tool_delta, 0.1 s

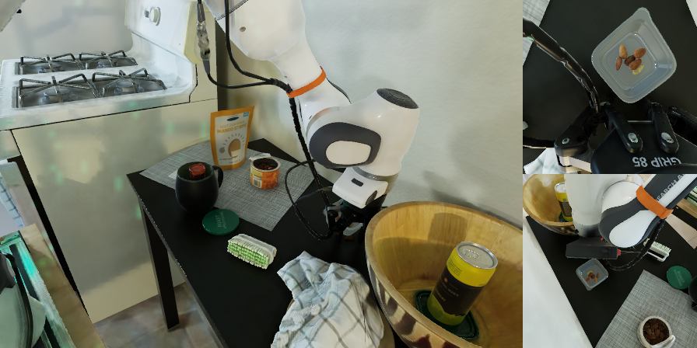R 226 490 513, 0 99 12, 100 0 -1, 48. Camera 502, 2 54 84, 100 -5 0

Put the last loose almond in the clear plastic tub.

R500500500500500500495
